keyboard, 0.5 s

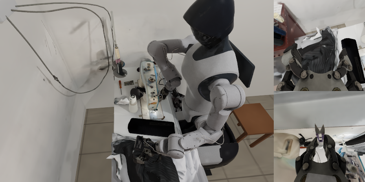R 198 1061 840, -37 93 0, 2 1 -100, 20. L -8 883 319, -79 59 14, 18 1 98, 121. Camera 1108, -1 75 66, 100 1 0

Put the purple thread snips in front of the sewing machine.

R> a27 f20 s7 k1 q1 j2 x20
